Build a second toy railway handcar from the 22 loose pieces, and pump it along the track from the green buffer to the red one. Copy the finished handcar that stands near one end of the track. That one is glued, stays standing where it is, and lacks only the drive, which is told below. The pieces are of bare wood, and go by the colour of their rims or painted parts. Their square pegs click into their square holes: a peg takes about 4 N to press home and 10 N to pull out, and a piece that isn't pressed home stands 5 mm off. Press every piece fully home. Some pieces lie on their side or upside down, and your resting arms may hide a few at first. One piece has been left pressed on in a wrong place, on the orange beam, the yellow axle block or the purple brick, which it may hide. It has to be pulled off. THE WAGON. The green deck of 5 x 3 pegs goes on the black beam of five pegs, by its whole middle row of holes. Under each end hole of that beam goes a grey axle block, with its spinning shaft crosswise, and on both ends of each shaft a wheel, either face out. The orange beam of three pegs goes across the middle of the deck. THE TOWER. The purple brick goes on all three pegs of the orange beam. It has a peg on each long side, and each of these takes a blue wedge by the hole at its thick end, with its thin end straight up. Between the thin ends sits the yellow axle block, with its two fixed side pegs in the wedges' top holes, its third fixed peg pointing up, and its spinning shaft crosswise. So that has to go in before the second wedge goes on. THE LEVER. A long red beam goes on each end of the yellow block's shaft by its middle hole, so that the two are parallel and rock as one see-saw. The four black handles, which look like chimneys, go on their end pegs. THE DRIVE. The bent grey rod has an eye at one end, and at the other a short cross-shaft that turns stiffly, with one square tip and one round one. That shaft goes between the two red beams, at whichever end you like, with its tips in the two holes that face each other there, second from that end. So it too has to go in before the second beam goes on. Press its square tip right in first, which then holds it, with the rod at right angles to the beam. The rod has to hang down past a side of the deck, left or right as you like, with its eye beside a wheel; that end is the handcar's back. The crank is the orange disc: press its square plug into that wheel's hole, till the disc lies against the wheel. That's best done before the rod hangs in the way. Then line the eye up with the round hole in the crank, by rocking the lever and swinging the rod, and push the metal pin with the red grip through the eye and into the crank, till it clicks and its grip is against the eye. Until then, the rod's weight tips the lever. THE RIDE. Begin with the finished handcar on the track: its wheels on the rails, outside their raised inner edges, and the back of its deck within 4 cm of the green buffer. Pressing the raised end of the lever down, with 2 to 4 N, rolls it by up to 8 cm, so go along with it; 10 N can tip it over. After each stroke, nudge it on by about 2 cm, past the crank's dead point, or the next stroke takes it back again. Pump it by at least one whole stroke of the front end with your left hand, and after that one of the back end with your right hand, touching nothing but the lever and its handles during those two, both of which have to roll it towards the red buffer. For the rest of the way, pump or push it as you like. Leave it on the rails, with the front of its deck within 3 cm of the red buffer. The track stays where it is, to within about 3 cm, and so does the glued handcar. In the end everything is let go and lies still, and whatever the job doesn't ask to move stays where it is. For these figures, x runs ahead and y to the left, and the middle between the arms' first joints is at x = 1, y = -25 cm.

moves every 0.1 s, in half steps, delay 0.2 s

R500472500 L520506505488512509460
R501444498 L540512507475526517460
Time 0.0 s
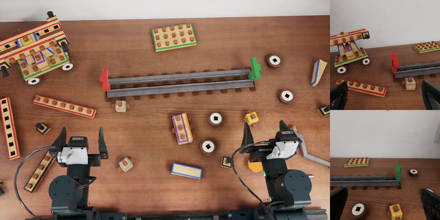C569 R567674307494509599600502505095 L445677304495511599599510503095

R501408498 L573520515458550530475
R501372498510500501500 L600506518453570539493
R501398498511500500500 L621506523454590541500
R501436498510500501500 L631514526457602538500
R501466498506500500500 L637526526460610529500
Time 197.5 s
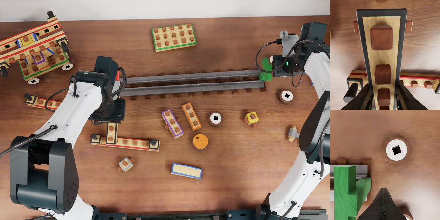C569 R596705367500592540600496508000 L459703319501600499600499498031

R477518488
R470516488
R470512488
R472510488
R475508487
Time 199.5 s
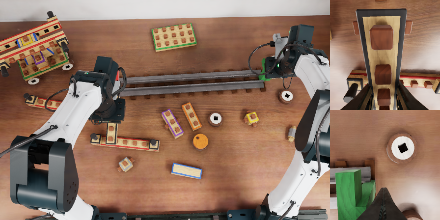C569 R592708367506592539600493502000 L459703319501600499600499498031

R453496490497490509500
R453496490499490510500
R446496490499490510500
R443496488497490509500
R436496488497490509500
R434496488499490510500
R432496489499490510500
R430498488498490512500
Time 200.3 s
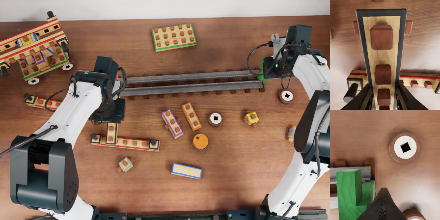C569 R591708366507592538600492502000 L459703319501600499600499498031

R432498489498490512500
R432500487498490512500
R439500487496490511500
R444500489496490511500
R446500490498490512500
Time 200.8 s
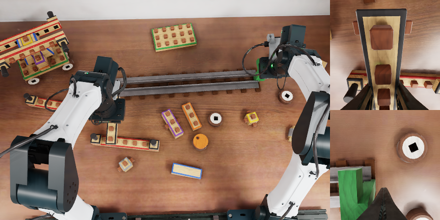C569 R587707366506592539600492502000 L459703319501600499600499498031

R449500489498490512500
R449500489496490511500
R449500489496490511500
R451500489497490509500
R451500489499490510500
R446500490497490509500
R443500488496490511500
R443500488496490511500
R444500489498490512500
R465500492499492508500
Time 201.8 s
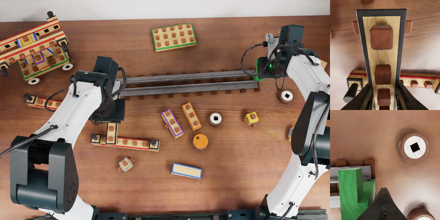C569 R587707366507592539600492502000 L459703319501600499600499498031

R485502495498494506500
R503502497499496504500
R521502501500498500500
R520476490
R520452479
R518426472
R519398477507502498500
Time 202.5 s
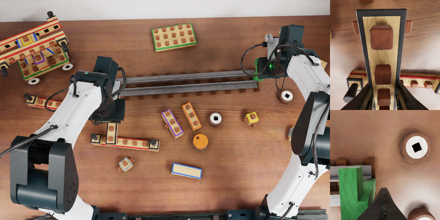C569 R587708364505593535600493504000 L459703319501600499600499498031

R519404494514502496500
R523422508517504495500
R526446511514504496500
R526456509510504495500
R526458509510504495500
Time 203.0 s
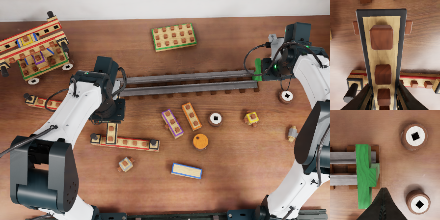C569 R586700360503594535600495505000 L459703319501600499600499498031

R526458509510506495500
R525458509510504495500
R516466508508504494500
R509482503
R504498499
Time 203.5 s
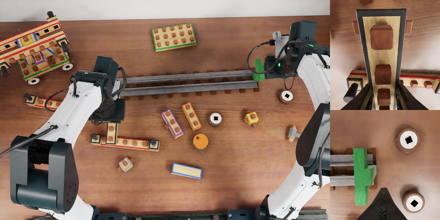C569 R588695361504592539600494503000 L459703319501600499600499498031

R503506499
R503506499
R501506498
R500506500
R498506499
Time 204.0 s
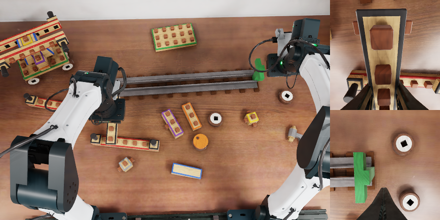C569 R589694361505592539600493503000 L459703319501600499600499498031

R498506499
R498506499
R498506499
R498506499
R498504499
R498506499
R498504499
R498504499
R498504499
R500504500
R500504500 L510498491496520499490
R500504500 L517494483494538500490
R500504500 L530476468491570497490
R500504500 L538460463489592494490
L544446458489608488490
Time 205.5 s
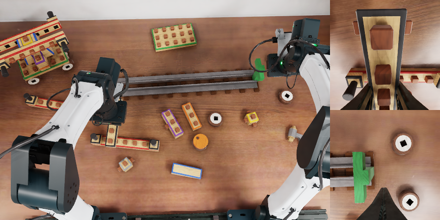C569 R589694361506592539600493503000 L461702316500600494599499484031

L547438457493618483490
L543444456493622478490
L542456451491624476490
L539470448490624475490
L536478445488626473490
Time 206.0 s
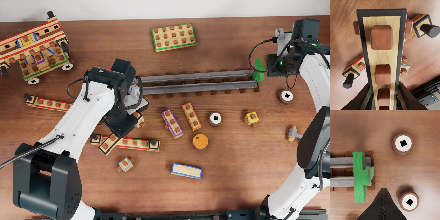C569 R589694361506592539600493503000 L470693304499598481565487426031

L532484444487624470490
L529490440483624469490
L526500433482624466490
L523508428478624467490
L516518423476620466490
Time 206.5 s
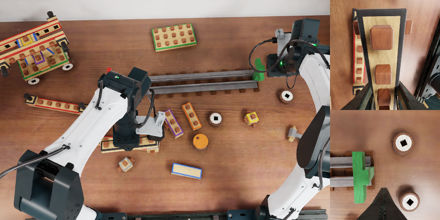C569 R589695361506592539600493503000 L476690294496596473494473404031

L513524426474616465490
L507546437477596469490
L507564449480578472490
L502568463485550482490
L498562470487530489490
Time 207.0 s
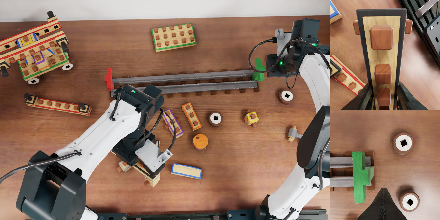C569 R589695361506592539600493503000 L479696283492594466433470432031

L494544475487516495490
L494528475486508497490
L495518477488506498490
L495516479490504499490
L495516479489502500490
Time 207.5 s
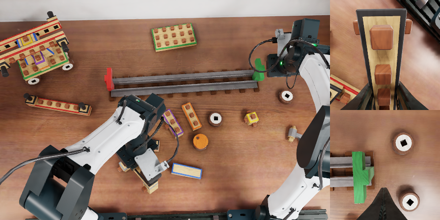C569 R589695361506592539600493503000 L479702282492594466424472441031

L495516479489502500490
L495512483492502499490
L498506489
L499502496
hold
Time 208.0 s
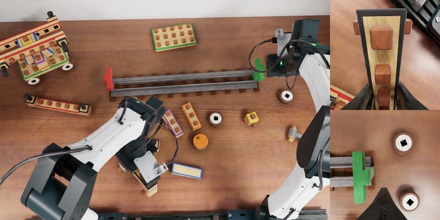C569 R589695361506592539600493503000 L479704280492592462423470444031

hold
hold
L500502500504500501490
L500504500508502503490
L498504499507502505490
L498502499509502505490
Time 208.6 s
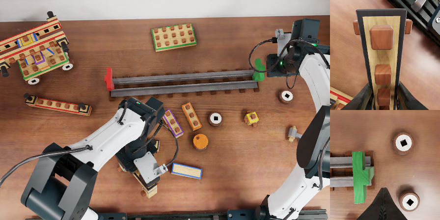C569 R589695361506592539600493503000 L479705279492592462422471444031

L496498499509500505490
L495496496509498505490
L495494496509498503490
L495494496509498503490
L496494494508498503490
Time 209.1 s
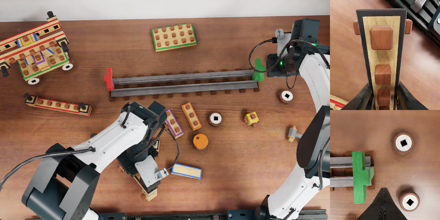C569 R589695361506592539600493503000 L479706278490592463422470446031

L496494492506496502490
L498494495506496502490
L499494497506496502490
L500494500506496500490
L499494502506496500490
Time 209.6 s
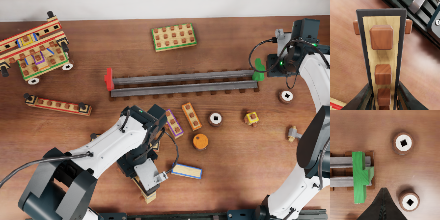C569 R589695361506592539600493503000 L478706276490593464422470446031

L499494502
L499494502
L499494502
L499496502
hold
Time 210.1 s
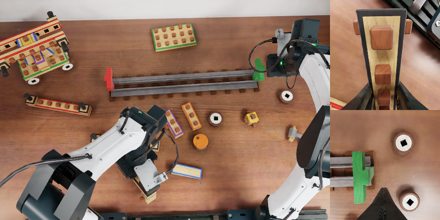C569 R589695361506592539600493503000 L479706276490593465422471444031

hold
hold
hold
L498500499
L499500496
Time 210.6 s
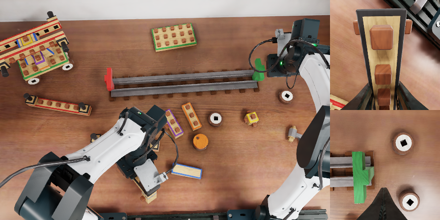C569 R589695361506592539600493503000 L478705276490594466423471443031

L498500493
L498500493
L498500493
L501502492
L499502491
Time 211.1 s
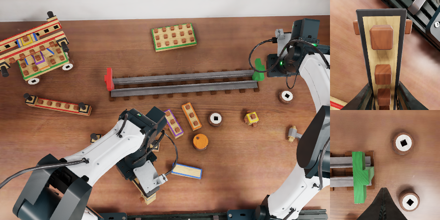C569 R589695361506592539600493503000 L478705275490594467423472444031

L499502491
L500500494
hold
hold
hold
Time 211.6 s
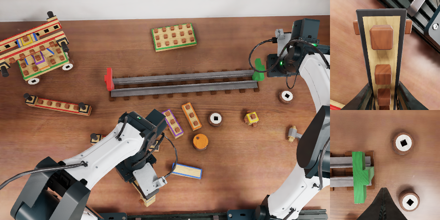C569 R589695361506592539600493503000 L478706274490594467422472444031

hold
L501506496507500498490
L500512494516500497490
L498512493522500497490
L498512493524498498490
L498512493523498500490
L496514492523496500490
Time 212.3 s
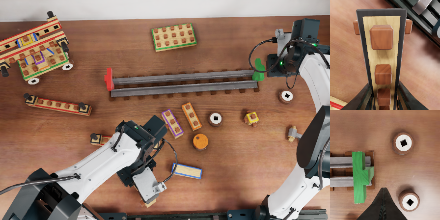C569 R589695361506592539600493503000 L478708273493597479421481441031

L496514494523496500490
L494516494523496500490
L496516494522496499490
L496516494521496501490
L496518488513494500490
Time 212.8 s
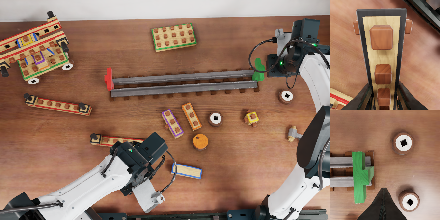C569 R589695361506592539600493503000 L478710272496600497421495440031

L497520484504494499490
L498520480496494499490
L498520474492496497490
L499518472490498499490
L500518468482498498490
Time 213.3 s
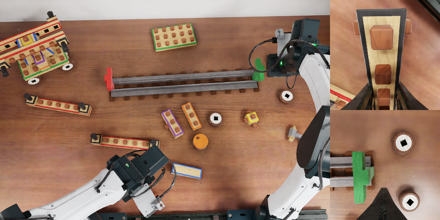C569 R589695361506592539600493503000 L478712271497600507421502438031

L502518465475498498490
L504520459468498495490
L508520458470498494490
L509516461471500492490
L509516461472500495490
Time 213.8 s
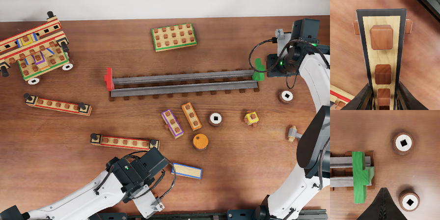C569 R589695361506592539600493503000 L478713271498600508421503438031

L509516461472500495490
L509516461472500495490
L509516461472500495490
L509516461473500493490
L509516461473500493490
L509516461472500495490
L513518451467500493490
L515518446460500493490
L517516446460500493490
L513514450463498489490
L511512449465498484490
L510516446467498484490
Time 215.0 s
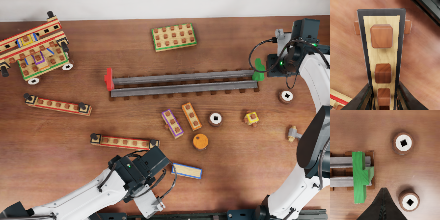C569 R589695361506592539600493503000 L479713270497600504421500439031

L508520441471498486490
L510524442471500492490
L510524442469500498490
L510522446467498497490
L509518450467498493490
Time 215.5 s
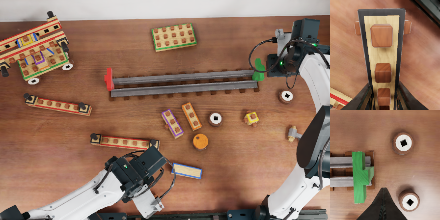C569 R589695361506592539600493503000 L479713270500600505421503438031

L509518450467498493490
L509518450467498493490
L510518448467500493490
L510518448467500493490
L510518448468500493490
L511518449468500493490
L509518450468500493490
L509518450467498493490
L506514464476498496490
L503512473482500498490
L502510482485500501490
L500508487489500502490
L499506491490500503490
L499504497494500504490
L497502503498500506490
L495502509500500506490
L494502513504498508490
L492502510504500508490
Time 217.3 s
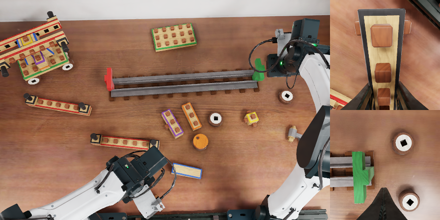C569 R589695361506592539600493503000 L479713270499600504421502438031

L493502508502500507490
L492502510501500509490
L492502510502500507490
L494502511502500507490
L494502511502500507490
L495502509502500507490
L493502508502500507490
L493502508502500507490
R500500500500500500540 L495502509502500507528
R500500500500500500540 L495502509502500507528
R500500500500500500540 L495502509502500507522
R500500500500500500540 L502498507
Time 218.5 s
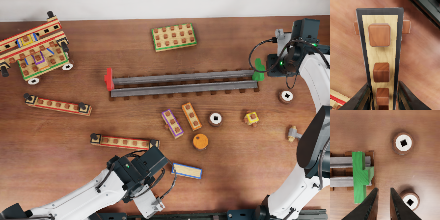C569 R589695361506592539600493503039 L478714270496600504421500438057

R500500500500500500540 L504496506
R500500500500500500526 L507494505
R500500500500500500511 L508494503
L504496501
hold
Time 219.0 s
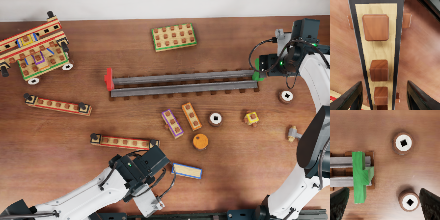C569 R589695361506592539600493503094 L478714271495600506421500438057

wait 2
R481500519502498501500 L501480498
R462500536506496500500 L503462497
R427492564513494498500 L508444501
R395482582518492498500 L512434502505500493500
R374478589522492499500 L512454502505500493500
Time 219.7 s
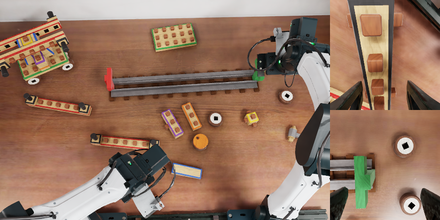C569 R585696365505591541600492505094 L477709271492600503421496438057

R369482586523494502500 L509478503505498493500
R367494572522496503500 L504494499
R364504563521498505500 L503498497
R360510549519498507500 L503498497
R357514541521498507500 L503498497
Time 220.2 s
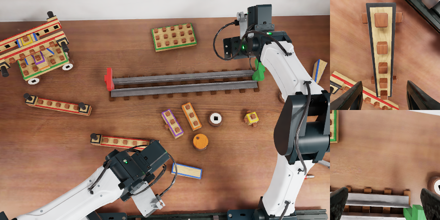C569 R556694382500584555599491514094 L478703271494600505421499438057

R353516527520498509500 L503498497
R351518516519498511500 L503498497
R359524508517498512500
R369528505515500512500
R407540518509502510500
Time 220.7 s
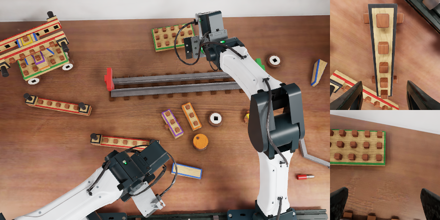C569 R524699388491575566598495520094 L478703271495600506422500437057

R435546535506504506500
R468540542505506504500
R487532542506506502500
R494512530506506502500
R497496520506504502500
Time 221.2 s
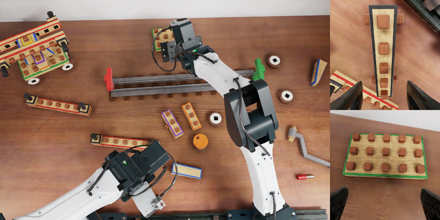C569 R511710392487573568598497521094 L478703271495600506422500437057

R500488513506504502500
R500488511504504501500
R501490509
R501492509
R502498505
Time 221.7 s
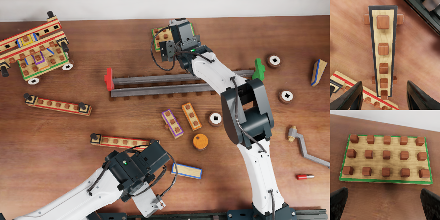C569 R510709394487571569598498520094 L478703271496600505422500437057

hold
hold
hold
hold
hold
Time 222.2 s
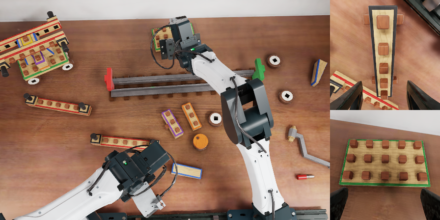C569 R510709395488571570598498519094 L478703271495600505422500437057

hold
R499510508
R496520518
R497520516
R497522514
R497516514
R496512518
R498510512
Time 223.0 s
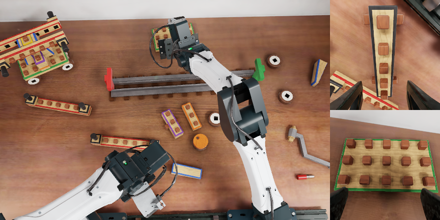C569 R509713398488571570598498519094 L478703271495600505422500437057

R500512511
R500512511
R502510511
R503510510
R503510510
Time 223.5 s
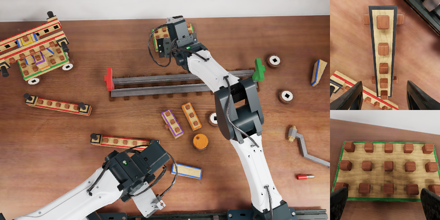C569 R508715400488571570598498519094 L478703271496600505422500437057

R504508508
R505506504
R506504502
R506502502
R504502501
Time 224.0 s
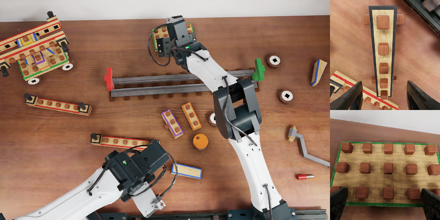C569 R508716401488571570598498519094 L478703271496600505422500437057

R506502502
R504502501
hold
hold
hold
hold
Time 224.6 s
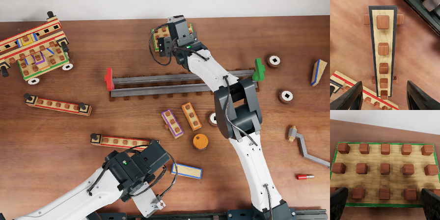C569 R509716402489571570598498518094 L478703271496600505422500437057

hold
R498500499500500500460
R498500499500500500460
R498500499500500500460
R498500499500500500460
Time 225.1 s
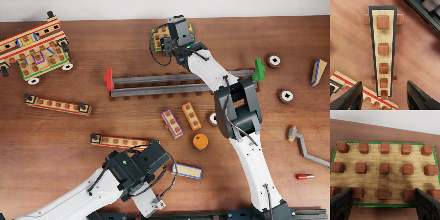C569 R509716402489571570598497519077 L478703271496600505422500437057

R500500500500500500460
hold
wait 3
L505494504497484497537
L510488508494466494537
L521476518488436485517
